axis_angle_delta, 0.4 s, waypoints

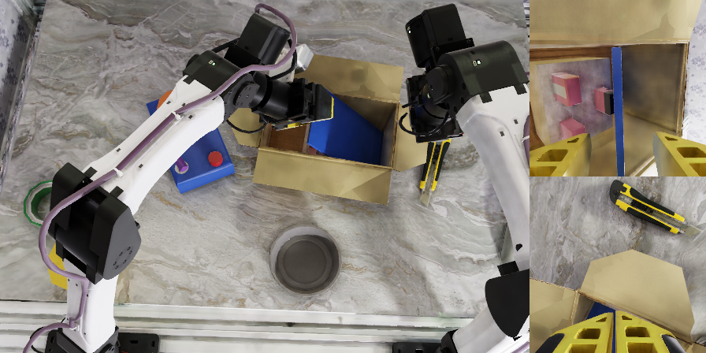R 369 -229 224, 29 -11 -95, -95 -13 -27, 0. L 385 -60 185, 8 -70 -71, -12 -71 69, 38. Camera -3 -5 935, 35 3 -94, 4 -100 -2

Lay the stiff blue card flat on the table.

left position: 0.0 0.0 0.0; rotation: 0.50 0.07 0.86 0.2; gripper: 0.0
